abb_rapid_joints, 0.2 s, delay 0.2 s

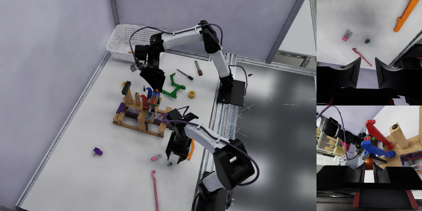R joints 16 118 102 -66 -75 -34, 329 -44 203, -23 94 -24, 70 -2 -71, 20. L joints -42 78 50 -61 -9 49, 179 214 78, 12 10 -99, -99 2 -12, 41. Camera 126 621 1074, 16 -55 -82, -96 -28 -1
T_ROB_R: MoveAbsJ [16.0,117.6,101.6,-66.3,-75.1,-34.1], vmax, fine, tool0;
T_ROB_R: g_MoveTo 20.0;
T_ROB_L: MoveAbsJ [-42.4,78.1,50.5,-61.3,-9.3,49.2], vmax, fine, tool0;
T_ROB_L: g_MoveTo 41.4;

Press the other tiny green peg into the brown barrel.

T_ROB_R: g_MoveTo 0.0;
T_ROB_L: MoveAbsJ [-46.0,79.9,46.9,-58.9,-9.9,69.5], vmax, fine, tool0;
T_ROB_L: g_MoveTo 41.9;
